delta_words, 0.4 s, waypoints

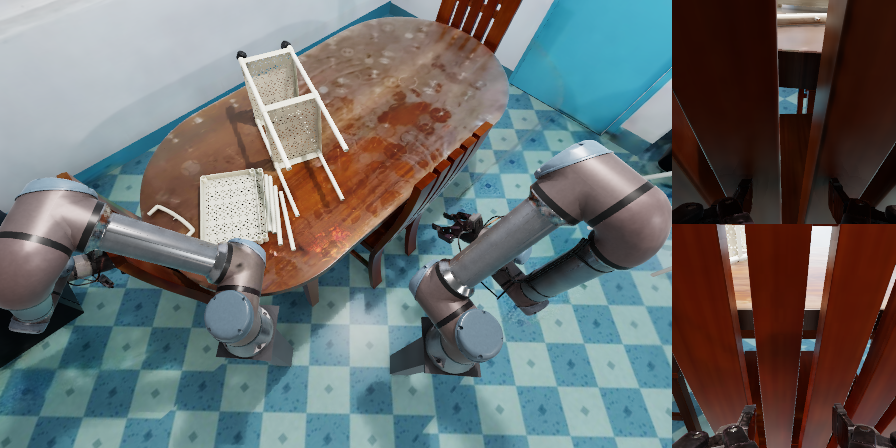R 410 1061 573, -59 50 63, 73 1 68, 64. L -706 1117 466, 61 58 54, 66 0 -75, 63. Camera 1021, 1 89 46, 100 -2 0

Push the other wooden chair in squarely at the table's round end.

R right 0 close 1 L left 46 up 57 near 44 close 1
